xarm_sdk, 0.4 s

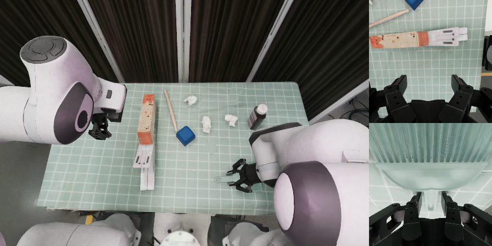R 235 -194 22, -9 57 -81, -99 -14 2, 33. L 337 242 327, 2 1 -100, -100 1 -2, 71. Camera 110 1 915, 38 2 -93, 6 -100 1
right.set_servo_cartesian([234.6, -193.6, 22.1, 178.9, 35.6, -82.5])
right.set_gripper_position(328)
left.set_servo_cartesian([336.7, 241.9, 326.7, -178.8, 0.8, -90.5])
left.set_gripper_position(710)

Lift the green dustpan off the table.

right.set_servo_cartesian([236.7, -195.5, 25.6, 179.1, 35.6, -82.4])
right.set_gripper_position(0)
left.set_gripper_position(480)
